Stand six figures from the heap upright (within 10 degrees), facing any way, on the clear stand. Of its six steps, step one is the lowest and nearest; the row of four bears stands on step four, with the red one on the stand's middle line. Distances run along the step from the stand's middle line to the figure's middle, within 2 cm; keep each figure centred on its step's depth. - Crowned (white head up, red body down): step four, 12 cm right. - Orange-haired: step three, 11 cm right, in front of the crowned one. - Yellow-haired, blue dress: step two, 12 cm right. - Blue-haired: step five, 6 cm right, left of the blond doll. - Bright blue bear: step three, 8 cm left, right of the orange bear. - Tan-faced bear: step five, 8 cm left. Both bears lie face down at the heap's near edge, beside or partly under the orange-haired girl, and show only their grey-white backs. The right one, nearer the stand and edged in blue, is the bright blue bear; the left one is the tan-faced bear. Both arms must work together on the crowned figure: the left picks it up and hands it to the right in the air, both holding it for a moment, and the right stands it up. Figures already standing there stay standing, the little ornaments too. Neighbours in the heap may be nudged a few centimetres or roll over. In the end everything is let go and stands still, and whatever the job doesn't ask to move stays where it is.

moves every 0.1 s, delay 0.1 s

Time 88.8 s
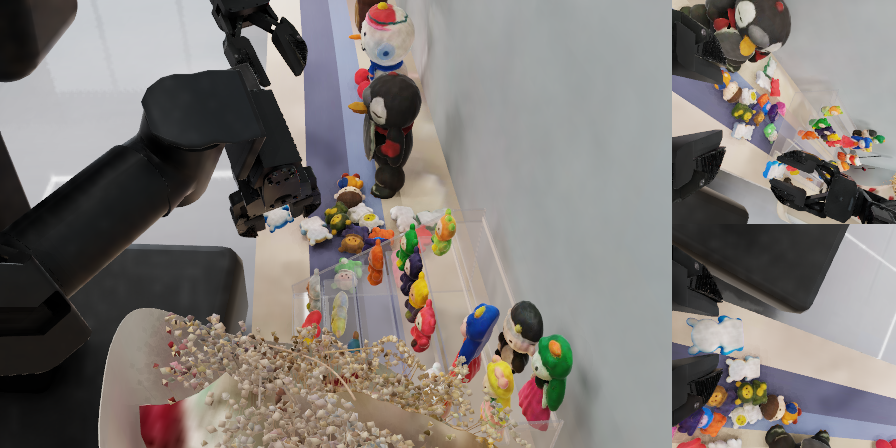C541 R485647420500586550591479536040e429584324 L484625477549556433419500441048e433514544

R509490486504494482500
R509491485503495482500
R509492485501495482500
R509492486500495481500
R508492486500496481500
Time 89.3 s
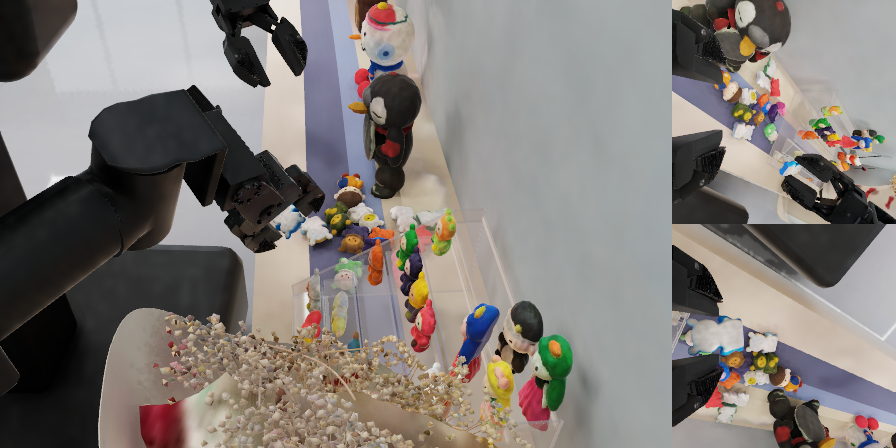C541 R491642412523580555575449542040e423576310 L484625477549556433419500441048e433514544

R506494485498497482500
R506494485497497482500
R506495486495498482500
R506496484493498483500
R506496486492498484500e496493493
